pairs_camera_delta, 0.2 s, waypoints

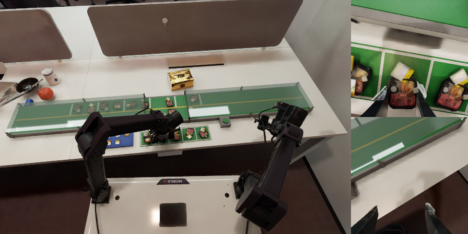R 417 38 809, 26 -7 96, 91 35 -22, 57. L -67 99 931, -9 28 96, 96 -22 15, 36. Camera 866, 1 -54 -84

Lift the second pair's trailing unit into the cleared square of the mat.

R: rotation rx=+0.0 ry=-0.1 rz=+0.0 grip=+1 | L: position x=+0 y=+2 z=+6 rotation rx=+0.4 ry=-0.1 rz=-0.3 grip=-13
